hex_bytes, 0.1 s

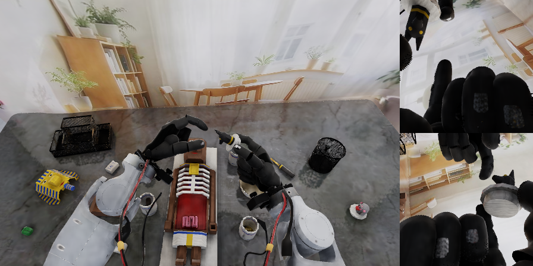R 79 457 354, -69 -66 29, 12 -50 -86, 42, tips -23 -122 219, -8 -170 204, -6 -114 116, 1 -118 100, 4 -112 83. L 6 443 372, 96 -24 -15, 17 6 98, 38, tips -21 144 197, -11 184 190, -14 134 98, -5 130 90, 3 129 80. Camera 714, 0 75 66, 100 0 0

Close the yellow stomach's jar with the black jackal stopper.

8008008008047F57FEC9180080080080080080080080080080080080080080080080180182D8067F27F8921800800800800800800800800800800800800800800800
